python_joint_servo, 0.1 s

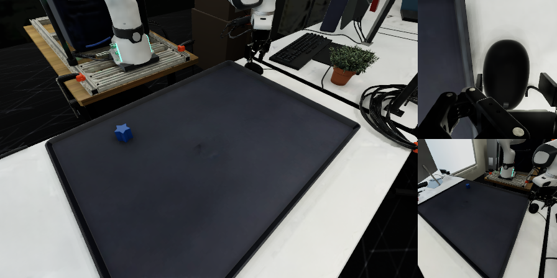R joints 27 28 17 -129 -19 154 62, 382 392 30, 0 0 -100, 3 100 0, 70. Camera 908 -360 467, -50 47 -73, 66 75 3
arm.servo_j([0.475, 0.486, 0.292, -2.243, -0.330, 2.695, 1.084])
arm.gripper.move(0.070)

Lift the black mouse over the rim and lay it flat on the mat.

arm.servo_j([0.488, 0.523, 0.273, -2.227, -0.348, 2.716, 1.096])
